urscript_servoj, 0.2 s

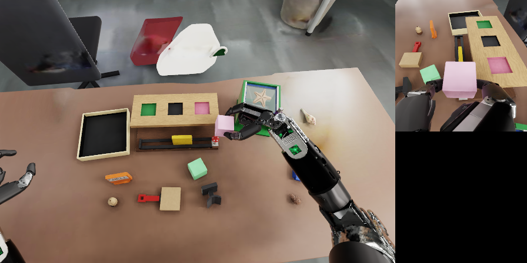R joints -42 -39 12 -98 0 35 33, 412 -143 150, 12 82 -57, 99 -15 -1, 43, tips 15 15 150, 1 80 146, -6 34 79, -21 38 75, -39 42 75. L joints -12 26 38 -116 -24 13 -30, 348 380 203, 82 -39 -42, 56 69 46, 38, tips -45 14 140, -33 74 137, -20 31 71, -5 35 68, 12 40 69. Camera 134 -23 667, 46 -6 -89, -12 -99 0
servoj([-0.7362, -0.6725, 0.2170, -1.7029, 0.0014, 0.6148, 0.5814]) # right
rq_move(140) # right
set_thumb([0.015, 0.015, 0.150]) # right
set_index([0.001, 0.080, 0.146]) # right
set_middle([-0.006, 0.034, 0.079]) # right
set_ring([-0.021, 0.038, 0.075]) # right
set_little([-0.039, 0.042, 0.075]) # right
servoj([-0.2071, 0.4522, 0.6613, -2.0248, -0.4103, 0.2227, -0.5260]) # left
rq_move(155) # left
set_thumb([-0.045, 0.014, 0.140]) # left
set_index([-0.033, 0.074, 0.137]) # left
set_middle([-0.020, 0.031, 0.071]) # left
set_ring([-0.005, 0.035, 0.068]) # left
set_little([0.012, 0.040, 0.069]) # left

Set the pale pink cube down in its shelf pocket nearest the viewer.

servoj([-1.0248, -0.5974, 0.3135, -1.3997, 0.0590, 0.5862, 0.6269]) # right
rq_move(255) # right
set_thumb([-0.045, 0.013, 0.140]) # left
set_index([-0.033, 0.075, 0.137]) # left
